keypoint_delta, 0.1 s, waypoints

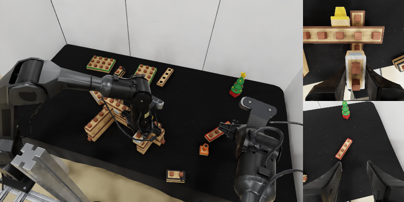R 263 509 301, 31 74 59, 88 0 -47, 47. L -35 627 368, -2 100 -1, 84 1 -54, 31. Camera 736, 0 77 63, 100 0 0

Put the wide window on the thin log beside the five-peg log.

R500503497493499503501501499 L503509502480499519532501486
